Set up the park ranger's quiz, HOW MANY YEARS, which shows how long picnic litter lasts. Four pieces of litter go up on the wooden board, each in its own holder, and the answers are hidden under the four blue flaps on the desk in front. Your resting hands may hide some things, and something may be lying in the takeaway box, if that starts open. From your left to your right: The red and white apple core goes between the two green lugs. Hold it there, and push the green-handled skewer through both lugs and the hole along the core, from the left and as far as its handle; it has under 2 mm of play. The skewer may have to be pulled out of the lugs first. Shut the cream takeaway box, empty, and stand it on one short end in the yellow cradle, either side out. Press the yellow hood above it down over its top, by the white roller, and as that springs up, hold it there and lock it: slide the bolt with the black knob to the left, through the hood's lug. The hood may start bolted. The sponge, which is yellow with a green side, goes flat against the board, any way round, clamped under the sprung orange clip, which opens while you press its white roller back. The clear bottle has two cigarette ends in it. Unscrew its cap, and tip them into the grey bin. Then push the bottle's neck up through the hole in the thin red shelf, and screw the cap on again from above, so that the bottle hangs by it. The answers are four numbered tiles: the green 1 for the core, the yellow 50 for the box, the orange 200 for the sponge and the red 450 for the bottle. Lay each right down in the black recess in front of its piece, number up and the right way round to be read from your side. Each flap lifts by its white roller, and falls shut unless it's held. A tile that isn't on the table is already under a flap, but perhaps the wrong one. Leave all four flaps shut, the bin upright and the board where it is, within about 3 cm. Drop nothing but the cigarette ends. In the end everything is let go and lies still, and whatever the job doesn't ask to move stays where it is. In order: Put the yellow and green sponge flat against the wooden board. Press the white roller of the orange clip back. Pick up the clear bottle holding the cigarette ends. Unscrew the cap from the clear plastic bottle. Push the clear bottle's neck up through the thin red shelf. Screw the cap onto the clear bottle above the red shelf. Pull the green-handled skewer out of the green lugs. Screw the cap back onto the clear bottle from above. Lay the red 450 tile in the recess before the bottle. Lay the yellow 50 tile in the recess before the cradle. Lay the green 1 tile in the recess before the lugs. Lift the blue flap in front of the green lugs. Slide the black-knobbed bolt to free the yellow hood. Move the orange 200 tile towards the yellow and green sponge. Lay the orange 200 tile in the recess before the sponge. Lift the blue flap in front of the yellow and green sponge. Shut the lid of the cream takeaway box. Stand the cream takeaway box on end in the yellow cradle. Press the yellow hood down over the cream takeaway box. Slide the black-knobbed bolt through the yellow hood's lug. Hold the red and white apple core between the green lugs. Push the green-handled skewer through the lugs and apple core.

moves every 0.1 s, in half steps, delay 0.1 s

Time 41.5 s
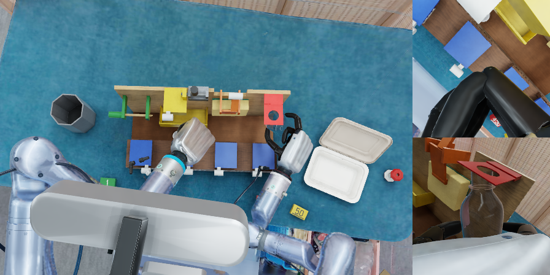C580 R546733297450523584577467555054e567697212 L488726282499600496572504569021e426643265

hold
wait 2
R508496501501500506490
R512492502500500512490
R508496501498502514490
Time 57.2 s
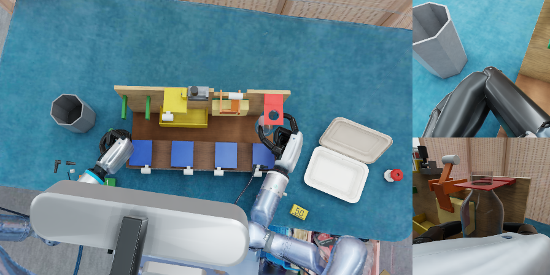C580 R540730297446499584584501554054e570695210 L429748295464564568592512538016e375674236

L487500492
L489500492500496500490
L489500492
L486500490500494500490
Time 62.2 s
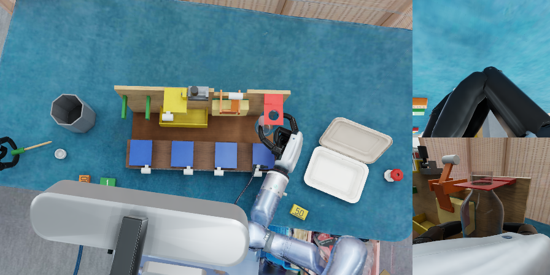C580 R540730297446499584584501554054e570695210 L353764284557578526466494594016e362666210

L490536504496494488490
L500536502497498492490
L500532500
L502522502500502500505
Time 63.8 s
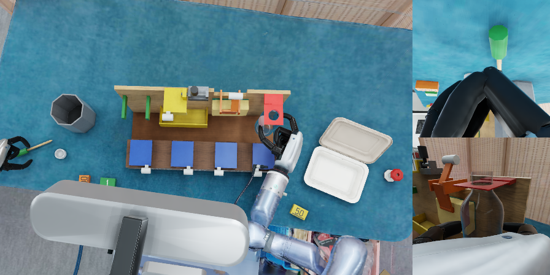C580 R540730297446499584584501554054e570695210 L364765282571569514480501598039e363667214

L573502489501534492509
L553502492501524494508
L540502494502518498506
L520500497502508498500
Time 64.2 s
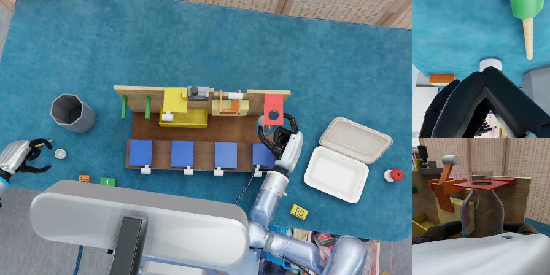C580 R540730297446499584584501554054e570695210 L378765279576565499501500600048e365670217

L507498503
hold
hold
hold
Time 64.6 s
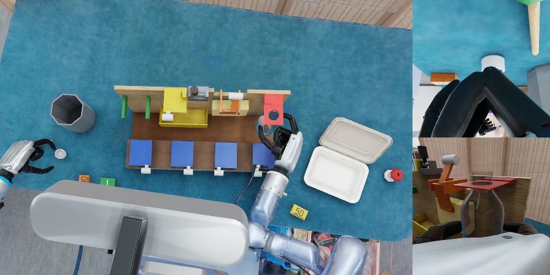C580 R540730297446499584584501554054e570695210 L379765279577564498503500600049e365671218

L502508514500496500500
L504516524500492500500
L503516522500492500500
L504514512
L505516503
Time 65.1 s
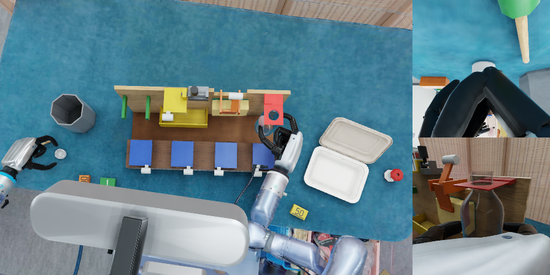C580 R540730297446499584584501554054e570695210 L380768282577564501499500600049e366673219

L506516501
L507514503
L503508504
L502508502500500502494
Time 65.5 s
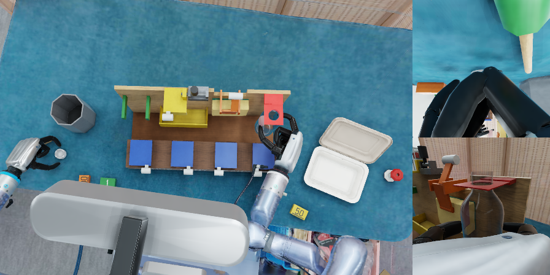C580 R540730297446499584584501554054e570695210 L381771282577564501499500600049e367676219

L504510501500500502494
L504510501
L500506502500498500475
L500502502500498500475
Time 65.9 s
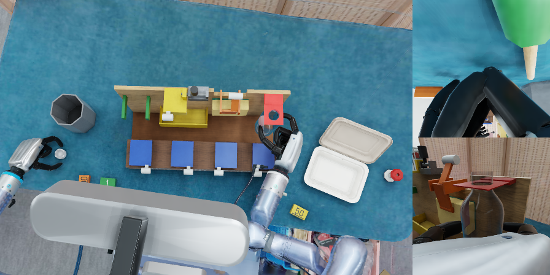C580 R540730297446499584584501554054e570695210 L382772282576564501499500600040e368677219

L500500502500500500494
hold
hold
hold
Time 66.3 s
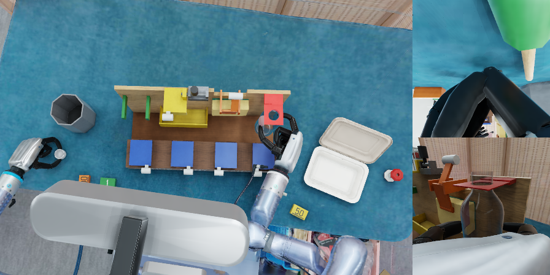C580 R540730297446499584584501554054e570695210 L382772283576564501499500600029e368676219

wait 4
L500490500500500514500
L500480500500500526500
L496480499498496527500
L492488499498494527500
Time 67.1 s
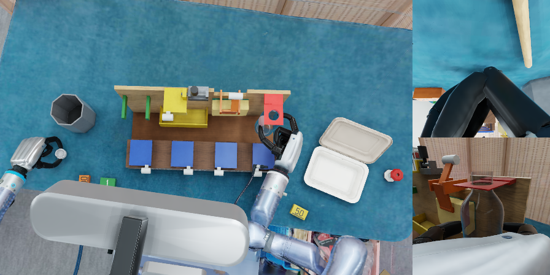C580 R540730297446499584584501554054e570695210 L383771283569572500501499600029e365671218

L496494499498496525500
L498494498498496525500
L497496496500496524500
L499498496499496522500
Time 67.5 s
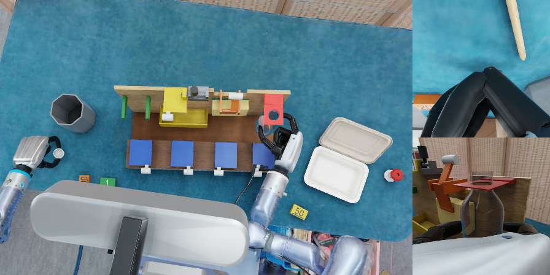C580 R540730297446499584584501554054e570695210 L382769283549587500501499600029e363665215

L497498496500496526500
L500496500500496526500
L504498501500496528500
L504498499501496534500
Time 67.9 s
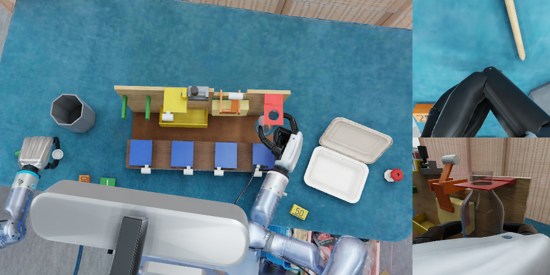C580 R540730297446499584584501554054e570695210 L382769282528596500501499600029e363666215

L506500497500496540500
L506500497499498545500
L508500497501498546500
L506500497502498550500
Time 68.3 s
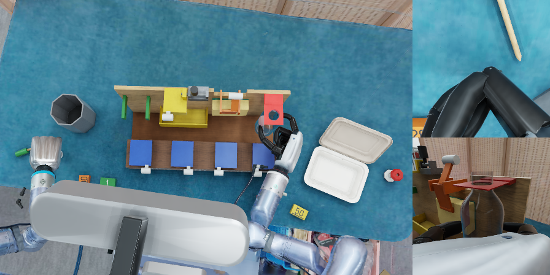C580 R540730297446499584584501554054e570695210 L381768282494600501502500600029e368675221

L507502495500498553500
L506502497500500553500
L506502497501500546500
L506502497501500542500
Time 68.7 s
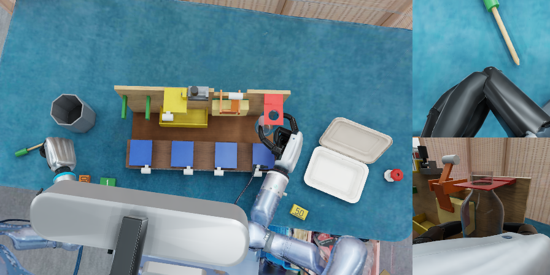C580 R540730297446499584584501554054e570695210 L382768281460592501502500600029e378689227

L504502497501500534500
L506502497502500526500
L502506498501500516500
L504512497
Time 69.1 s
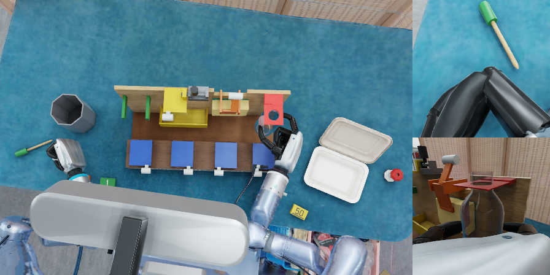C580 R540730297446499584584501554054e570695210 L382769281437577502502500600029e390699228

L500512498
L500514500
L500508500500500500508
L500504498498500500508
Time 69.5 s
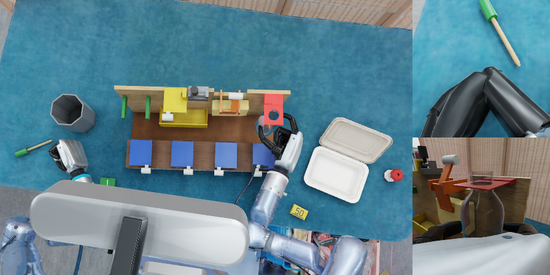C580 R540730297446499584584501554054e570695210 L382771281436576502502500600029e392700227

L498502498500500500511
L498500498500500500509
L500500498500500500511
L500502498498498500509
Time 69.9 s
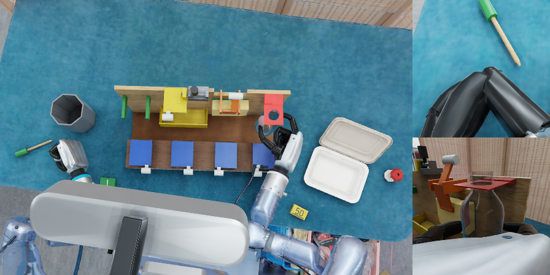C580 R540730297446499584584501554054e570695210 L382771281436576502503500600035e393700227

L498502498500498498506
L500502500499500494500
L500500500499500478500
L498500500500500464500
